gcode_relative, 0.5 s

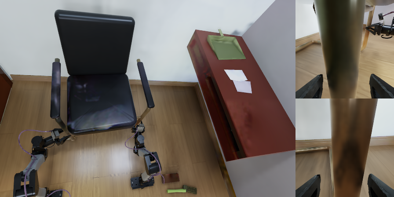R 457 -328 199, 99 -11 1, -11 -99 -1, 55. L 388 216 241, 42 -91 -1, -90 -42 3, 55. Camera 6 -2 1460, 46 -30 -84, -15 -95 26

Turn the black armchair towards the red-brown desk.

T1 G91 G1 X10.0 Y-0.5 Z0.2 A0.0 B0.1 C0.0 S53.6
T2 G91 G1 X4.3 Y-9.2 Z0.1 A0.0 B0.0 C0.0 S54.2
